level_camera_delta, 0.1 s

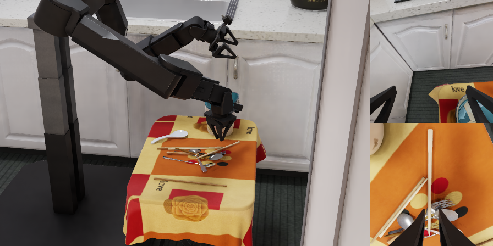R 126 985 1813, 2 100 1, 66 -1 -75, 18. L 187 747 2073, 86 51 -3, -14 18 -97, 99. Base. Camera 1052, 0 46 89, 100 0 0

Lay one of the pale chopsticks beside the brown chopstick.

R497510495499502501501 L500500500500500500500
